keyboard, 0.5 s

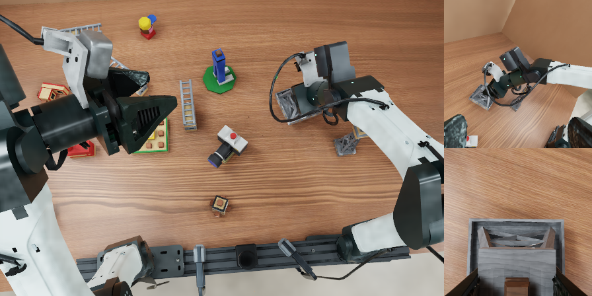R 194 789 395, -18 88 44, 93 1 36, 46. L -93 406 208, 82 29 50, 58 -43 -70, 63. Camera 883, -1 95 31, 100 1 0

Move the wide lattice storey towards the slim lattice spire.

R> a5 f19 s3 x16
